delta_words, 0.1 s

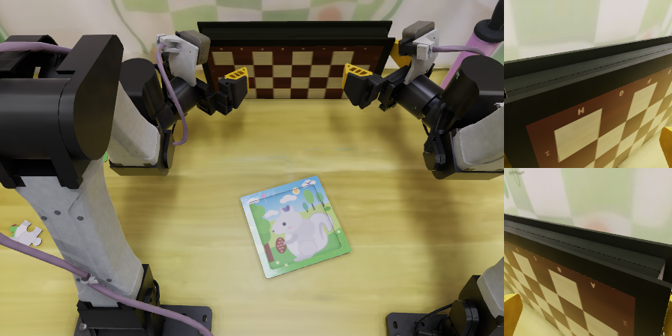R 195 437 474, -57 2 82, 82 2 57, 93. L -68 450 487, 61 3 79, 79 -2 -61, 94. Camera 582, -2 86 51, 100 2 0

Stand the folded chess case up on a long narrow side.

R left 12 down 19 near 5 tipnear 3 ccw 2 close 1 L right 8 down 8 near 8 tipnear 2 cw 3
